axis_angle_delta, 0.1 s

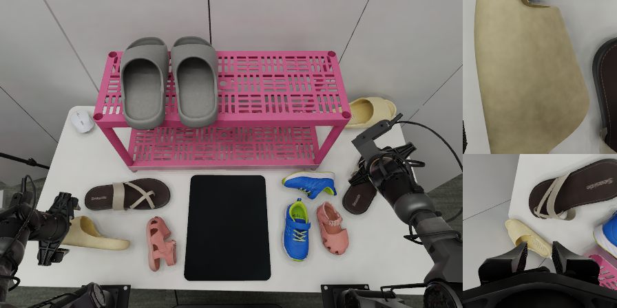R 339 -394 186, 54 -36 -76, -34 73 -59, 34. L 176 400 120, 19 7 -98, 98 -13 18, 98. Camera 2 -3 866, 46 -1 -89, 0 -100 1

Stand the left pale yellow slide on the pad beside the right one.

right position: 3.2 -2.6 -0.7; rotation: -0.70 -0.06 0.71 5.4; gripper: 3.6
left position: 0.0 0.0 0.0; gripper: 10.0
